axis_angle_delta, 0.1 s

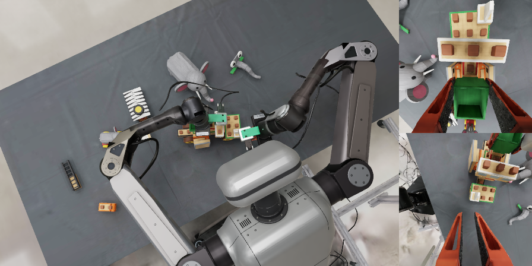R 246 -129 229, 16 29 -94, 96 -28 7, 21. L 375 -6 181, -4 -17 -98, -89 46 -5, 52. Camera 151 139 1281, 18 -10 -98, -49 -87 0

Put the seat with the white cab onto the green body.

right position: 0.0 0.0 0.0; gripper: 2.1
left position: 0.0 -0.1 -0.4; rotation: 0.34 0.69 0.63 1.5; gripper: 3.9
